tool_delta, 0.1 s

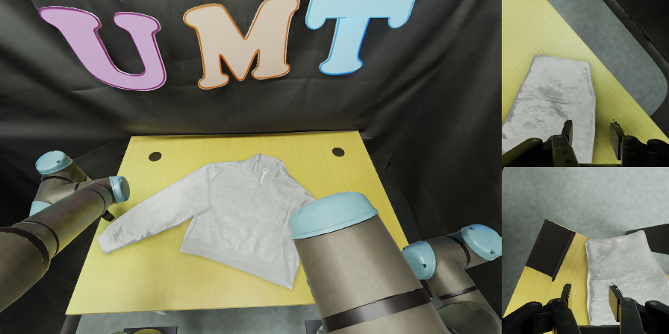R 517 822 192, 0 100 0, -89 0 -45, 44. L -535 822 404, 1 100 0, -76 1 65, 44. Camera 901, 1 79 61, 100 -1 0

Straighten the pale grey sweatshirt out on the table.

R500500502500500500499 L499501502500500500499
